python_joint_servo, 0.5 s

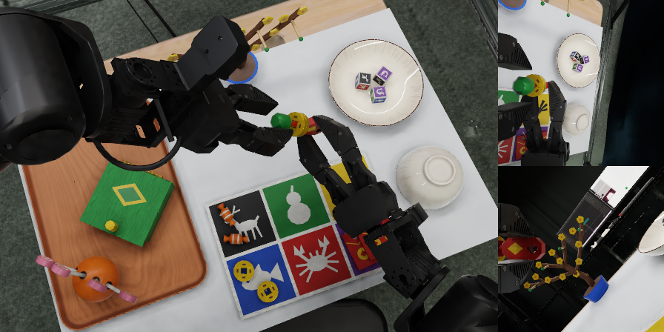R joints 19 -38 32 -115 -160 0 22, 404 -63 166, 87 50 0, -38 66 -64, 28. L joints -50 48 -46 -125 77 71 -1, 388 1 241, 19 -63 -75, -91 -41 11, 43. Camera 150 39 877, 26 0 -96, -1 -100 0
right.servo_j([0.326, -0.669, 0.560, -2.011, -2.787, -0.004, 0.383])
right.gripper.move(0.028)
left.servo_j([-0.879, 0.834, -0.811, -2.177, 1.337, 1.234, -0.012])
left.gripper.move(0.043)

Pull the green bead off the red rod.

right.gripper.move(0.000)
left.servo_j([-0.902, 0.833, -0.871, -2.159, 1.334, 1.192, -0.001])
left.gripper.move(0.042)
